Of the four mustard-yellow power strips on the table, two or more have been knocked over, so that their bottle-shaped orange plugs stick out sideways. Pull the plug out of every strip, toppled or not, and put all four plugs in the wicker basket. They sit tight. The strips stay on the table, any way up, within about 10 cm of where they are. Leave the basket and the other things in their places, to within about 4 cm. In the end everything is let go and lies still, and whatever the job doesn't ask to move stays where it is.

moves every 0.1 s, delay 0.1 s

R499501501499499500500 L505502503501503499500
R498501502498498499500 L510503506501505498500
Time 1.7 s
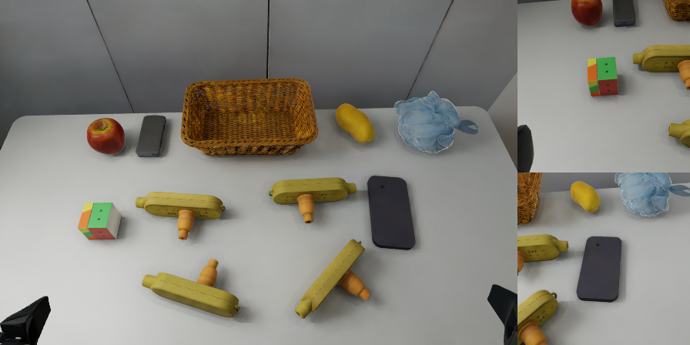C556 R575599279497555584600505500100 L424607278500556583600504497101

R495504506495495498500 L520507511502511496500
R493508510491493497500 L530510515503516494500
R491511512489490496500 L536513516503519493500
R489512514489489496500 L539514515502519492500
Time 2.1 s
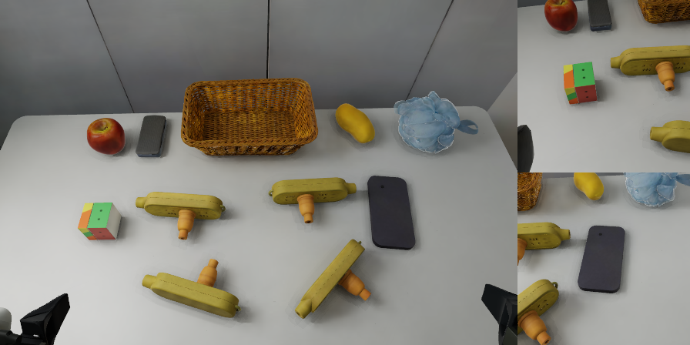C556 R573602281494562578600503505100 L432610281514554583599499484101

R489513514489488496500 L540514512499519491500
R489514514488488496500 L540514509497520491500
R489516514488488496500 L540515507494519491477
R489518513488488497500 L540515505492518492477
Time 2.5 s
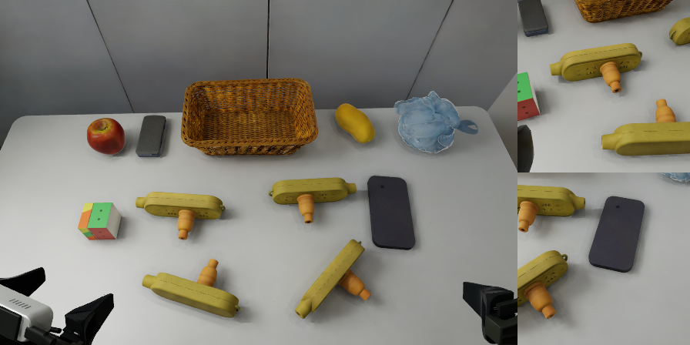C556 R570607284488573567599500517100 L444616284538555575592489462089

R489518513488489498500 L540515504490516494469
R489519512487489499500 L540514503489516495479
R489520512487488499500 L540515502489514497489
R490520512488488500500 L540515501489513498500
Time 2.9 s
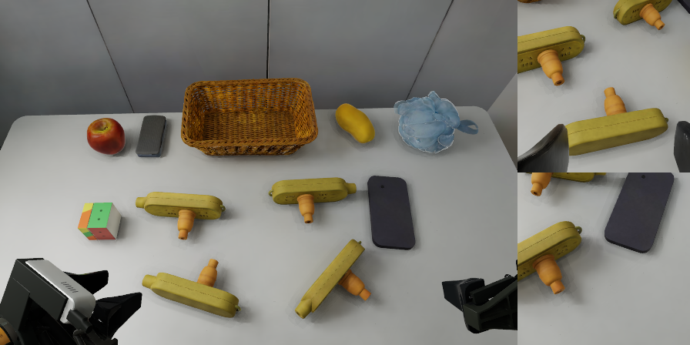C556 R567613287482583553596502529100 L457621285554561558582479447058

R490520512488488500486 L540515501490511499500
R491520512488489501486 L539514502491510499500
R491521512489489501480 L540511503494509500500
R491520512489489502486 L540510503496509501500
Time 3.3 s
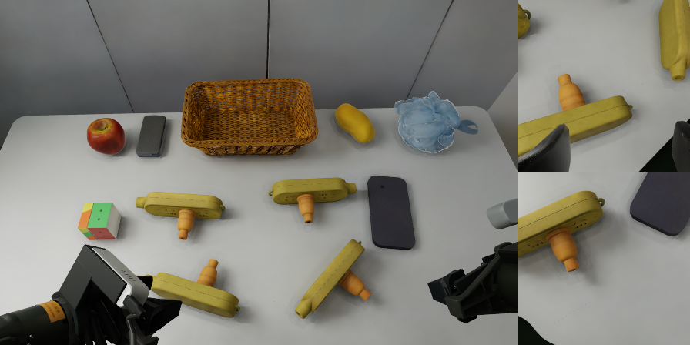C556 R563621290476590536591508541080 L470628285560568542574472439057

R490520513490488503480 L541510503498507502500
R490520513490488503486 L540511503499506502500
R489521514490488503489 L540512503501504502500
R489522514490488504495 L540513503502503503500
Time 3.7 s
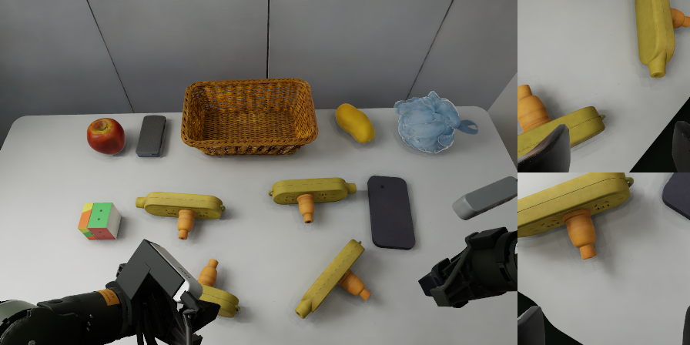C556 R560628293470593520585517551059 L483633285560572534570473434057

R488523514491488505500 L540513503504503503500
R487523513492487505500 L540513503505502504500
R486523513493487505500 L539513503506501504500
R485523513494487505500 L538514503508500504500
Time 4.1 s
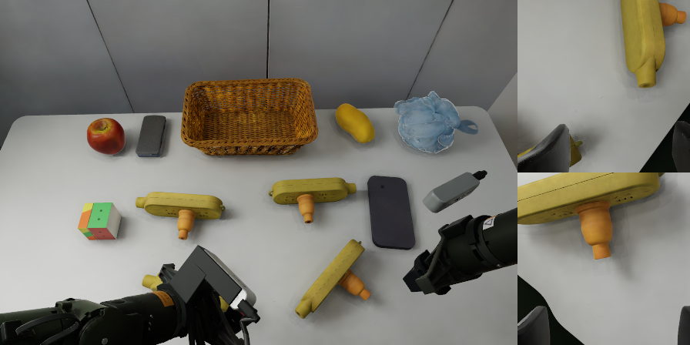C556 R556636296464593504576528558057 L495639285558574535569479430057

R484523512494487504500 L538515503509499505500
R484522511494489504500 L536515502509498504500
R489515508495492503500 L525509502507499503500
R490511506496494502500 L521508502506498502500
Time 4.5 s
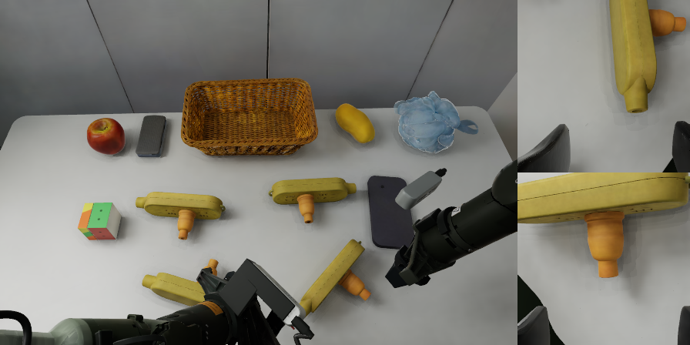C556 R552643299460592492568535565057 L506644286553574541570489429057

R491509504496495501500 L520508502506498503500
R491509503496495501500 L520509501506498503500
R493507503497496501500 L516507501505498502500
R494506502498497501500 L513506501504498501500
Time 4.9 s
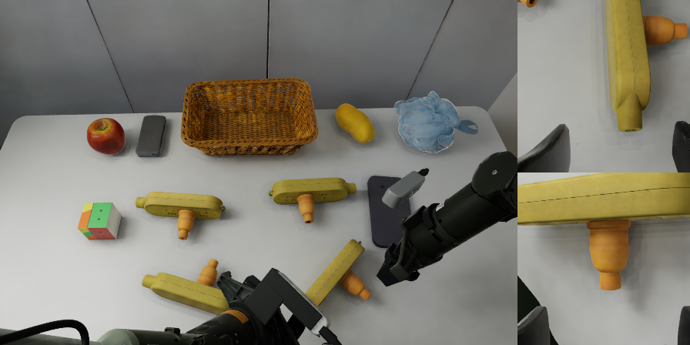C556 R550646300461591487565537566057 L512647286550573547571496430057

R494505502498497501500 L511504501504499501500
R494505501498498501500 L511504500503499501500
R495504502498498500500 L510504500503499501500
R496504502 L509504500503499501500
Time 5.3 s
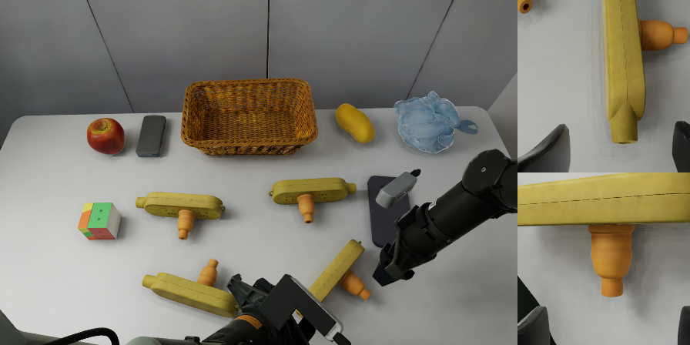C556 R549647301461591485564539567057 L515649286549572549572499431057

R496504502499498500500 L508504500503499501500
R496505501498498500500 L508503500503499501500
R497504501 L506502500
R498502501 L504500500
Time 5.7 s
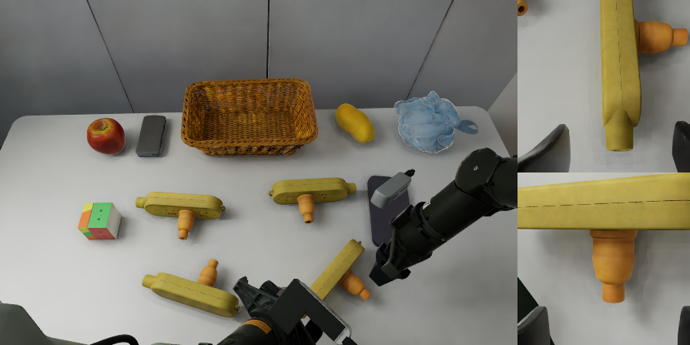C556 R548648301461591483563540567057 L517650286547571552573502431057

L503500500
L503499500
L502499500
L502499500
hold
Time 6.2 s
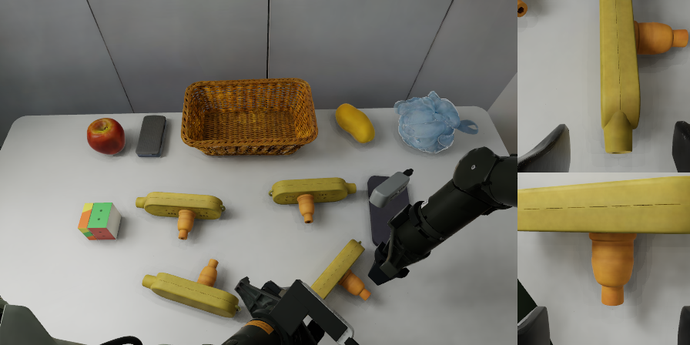C556 R548649301461591483562540567057 L517650286547571552573502432057

hold
hold
L502500500
hold
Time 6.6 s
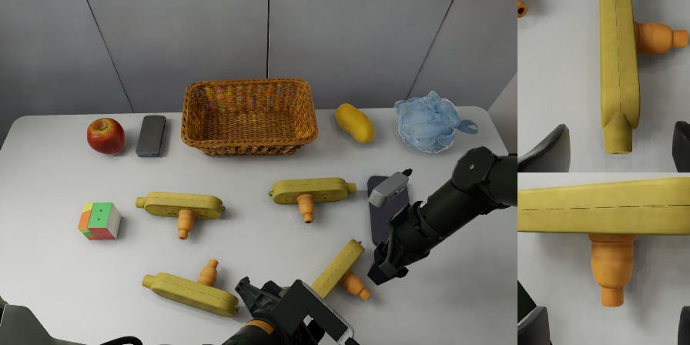C556 R548649301461590483562540567057 L518650287547571552573502432057

hold
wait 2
R498507497500500501500 L504505502
R496513496499501502500 L506510504
R492524493 L509519508501500500500
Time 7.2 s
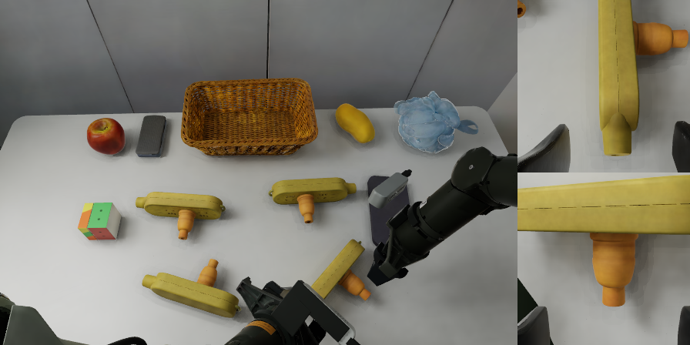C556 R547650301460590481562541567057 L519652287547571552573503431057

R490531491500502502500 L512524513
R489534491 L513526515
R490533493501500500500 L512526517
R492528495 L510521515
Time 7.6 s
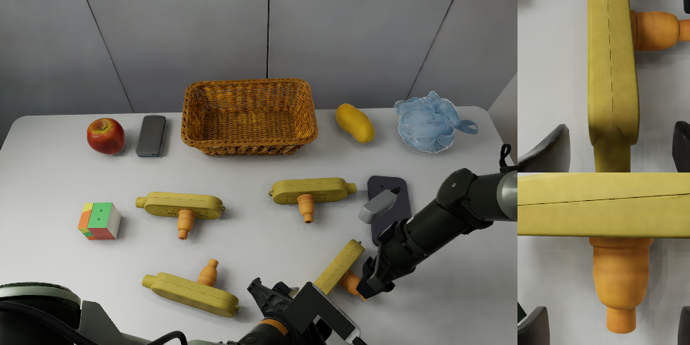C556 R543660297459589480562543565057 L522661290547571552572504431057

R494524496502499498500 L509518513500498499500
R497518497 L506512510
R499513497 L504508508
R500508497 L502504506
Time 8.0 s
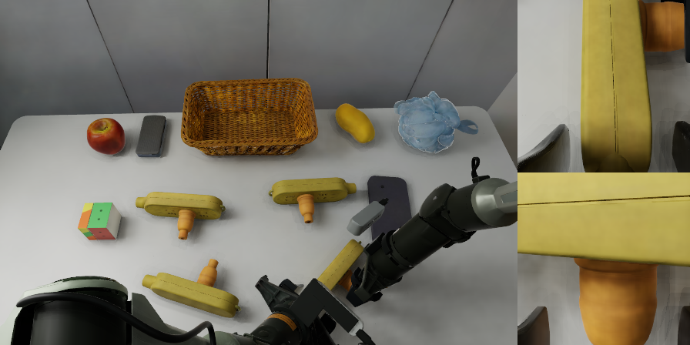C556 R542666297460590481562542566057 L525667292546571553573504431057

R501504497 L501501505
R501503498500499499460 L500499504500499499460
R502502498500499499460 L499499504500499499460
R502502498500500499460 L499499504500499499460
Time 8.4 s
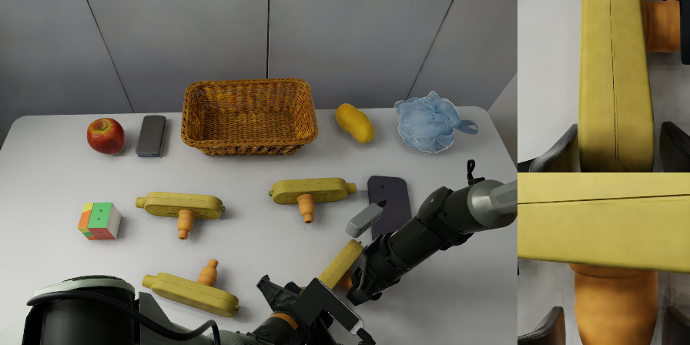C556 R541667296460590481562542567030 L525667293546571553573503432031

R501501498500500499471 L499499504500499499470
R501501499500500499471 L499499504500499499470
R501501499500500499471 L499499504500499499470
R501501499 L499499504
R501501498 L499499504
R501497490500504499490 L494495502499502499490
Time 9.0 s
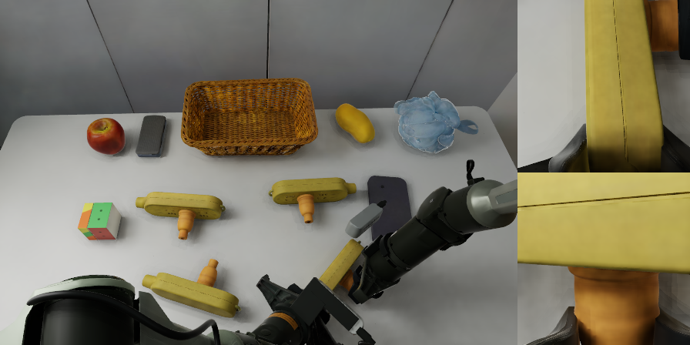C556 R541667297460590481562542567030 L525667293547571553573503431031

R501493481500509499490 L490490500499505499490
R502495468498512499490 L484492503499505499490
R503499462496512499490 L481495508498503498490
R503501469496508499490 L482498513498499498490
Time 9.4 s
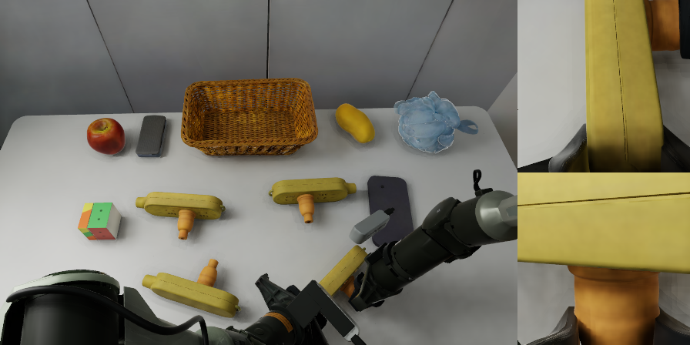C556 R541666290458590486571542556030 L524666290553572545562503422030

R505501471496502499490 L479497524498490497490
R507501470495498498490 L475496532498484497490
R508501470494496498490 L474496535497481496490
R508502466493496498490 L471497538497479496490
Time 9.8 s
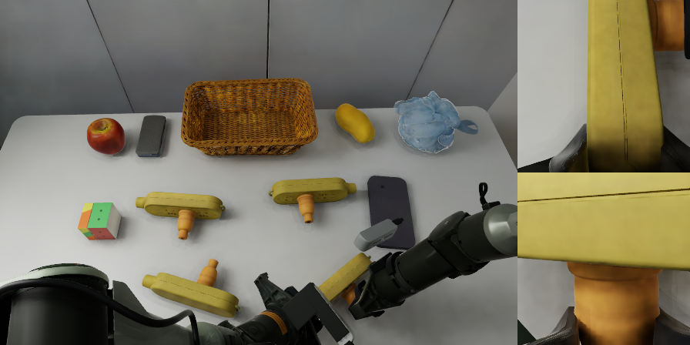C556 R541665290458590488573541555030 L523665289555571544561503420030

R509503463491495498490 L469498540497478496490
R506501469493495499490 L477495533498482496490
R503498484496497500490 L490491517500491497490
R503499490 L496491508501495498490
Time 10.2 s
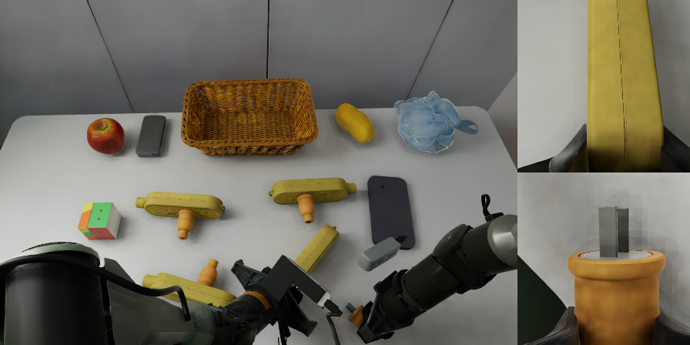C556 R543666280461589478571544554030 L514666300545573552576499435030

R503499489 L498492506501497498490
R503500488497499500490 L499492504501498498490
R503500487497499500490 L500492504
R502499489 L500492503
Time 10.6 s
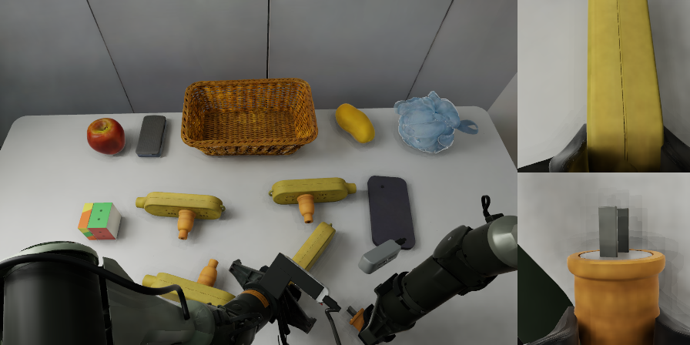C556 R543666278461589477571545554030 L514666301544573552578498437030

R502500491 L501492503
R502499493 L501492503
R502499494 L500492503
R501499494 L500492503
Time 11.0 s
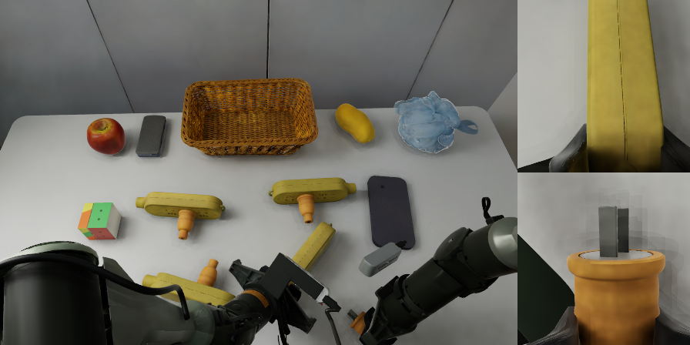C556 R544666277461589476571546554030 L514666301544573552578498437030

R501499494 L501492503
R501499495 L501491503
R502499495 L501492503
R502499495 L500492503
R501500494 L501492503
R501500495 L501492503
R501499495 L501492503
R502499495 L501491503
R502500495 L500492503
R502500495 L500493503
R501499495 L500494503
R501499494 L500494503
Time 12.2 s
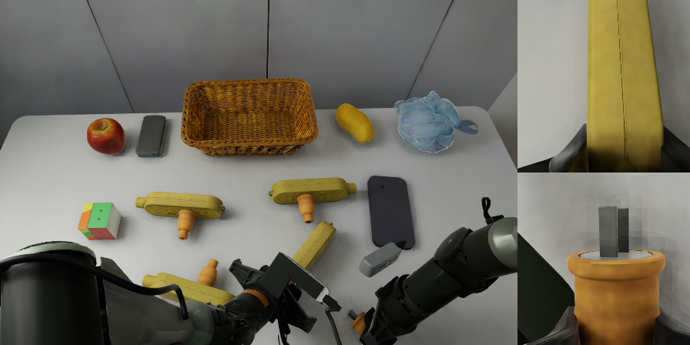C556 R544666277461589476571546554030 L514666301545572553578498437030

R501500494 L500494503
R502500495 L500494503
R502499495 L500494503
R502499495 L500494503
R501499495 L500496502
R501499495 L499498502
R501499495
